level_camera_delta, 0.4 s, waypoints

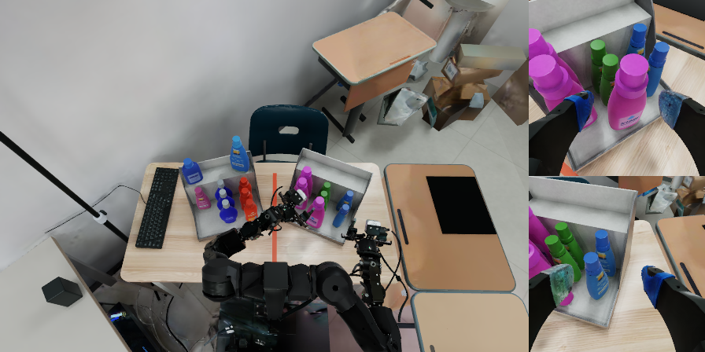R 343 1043 420, 15 34 93, 99 0 -16, 59. L 151 1078 511, 75 43 51, 56 0 -83, 60. Camera 1345, -1 86 51, 100 2 0

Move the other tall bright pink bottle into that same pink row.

R501500500500500500501 L503500494501502500501
